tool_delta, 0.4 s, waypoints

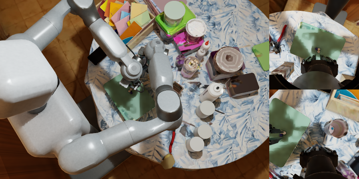R 92 1339 483, 0 100 0, 40 0 91, 13. L -12 1293 386, 1 100 0, -83 1 55, 20. Camera 1393, 0 96 27, 100 0 0

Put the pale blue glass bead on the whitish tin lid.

R500497529500500500494 L513504529500500500499
